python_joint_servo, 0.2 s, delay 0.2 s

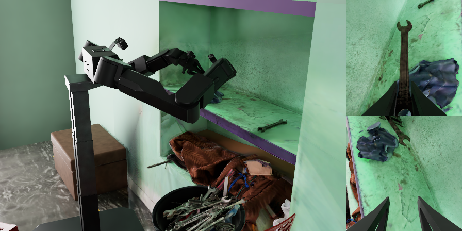R joints -69 51 47 -86 -47 53 33, 533 -207 181, 53 67 -52, 80 -20 57, 42. L joints 58 -32 -43 95 40 -30 -49, 546 72 146, 62 -63 -46, -77 -37 -53, 20. Camera -327 -1708 626, 35 87 -34, 93 -37 0
right.servo_j([-1.198, 0.896, 0.829, -1.504, -0.825, 0.929, 0.574])
right.gripper.move(0.042)
left.servo_j([1.019, -0.563, -0.754, 1.661, 0.699, -0.520, -0.859])
left.gripper.move(0.020)

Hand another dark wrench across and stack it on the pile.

right.servo_j([-1.257, 0.774, 0.834, -1.501, -0.739, 1.009, 0.548])
right.gripper.move(0.043)
left.servo_j([1.148, -0.482, -0.823, 1.517, 0.649, -0.728, -0.734])
left.gripper.move(0.000)
